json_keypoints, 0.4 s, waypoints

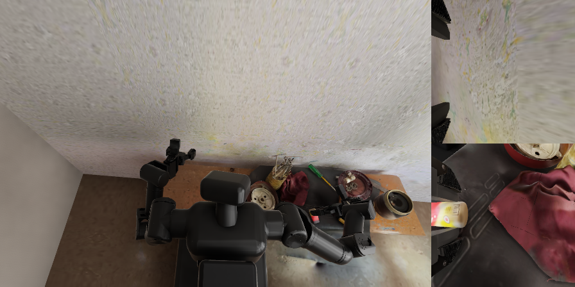R 194 -533 27, 12 63 -77, 42 -73 -53, 37. L 484 226 238, 81 -14 -57, -16 -99 2, 82. Camera -175 32 1387, 51 1 -86, 2 -100 0
{"right": {"points": [180.3, -608.2, 119.6, 182.3, -512.1, 42.4, 206.4, -553.7, 12.1]}, "left": {"points": [387.1, 242.1, 306.4, 476.2, 175.1, 238.6, 492.1, 276.2, 236.9]}}

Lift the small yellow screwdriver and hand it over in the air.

{"right": {"points": [181.3, -611.8, 134.3, 178.8, -507.1, 63.2, 213.1, -566.3, 20.5]}}
